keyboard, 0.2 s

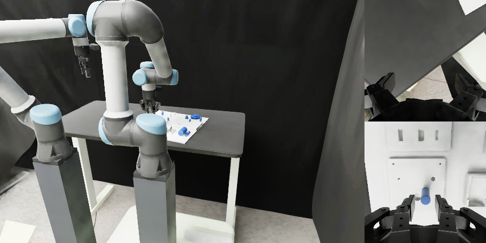R -189 496 1299, 0 100 0, 91 0 -42, 30. L -531 258 1304, -1 100 3, 56 3 -83, 85. Camera 585, 0 38 92, 100 1 0

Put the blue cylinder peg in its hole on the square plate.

R> f4
